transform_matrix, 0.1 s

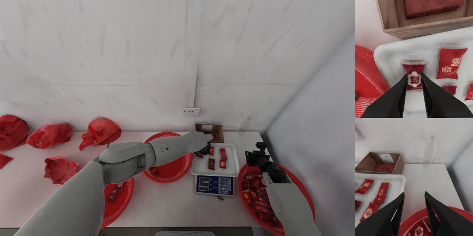R 528 -367 182, 82 0 -57, 0 -100 0, 45. L 571 -86 97, 13 -3 -99, -21 -98 0, 31. Base. Camera 159 61 912, 66 0 -75, 0 -100 0
right matrix: 0.569 0.001 0.823 0.528 0.001 -1.000 0.000 -0.367 0.823 0.001 -0.569 0.182; gripper: 0.045
left matrix: 0.968 -0.215 0.132 0.571 -0.213 -0.977 -0.025 -0.086 0.134 -0.004 -0.991 0.097; gripper: 0.031
base: 0.000 0.000 0.000

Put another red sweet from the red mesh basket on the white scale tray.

right matrix: 0.569 0.000 0.822 0.528 0.001 -1.000 0.000 -0.367 0.822 0.001 -0.569 0.182; gripper: 0.046
left matrix: 0.968 -0.214 0.135 0.575 -0.212 -0.977 -0.027 -0.086 0.137 -0.003 -0.991 0.096; gripper: 0.026
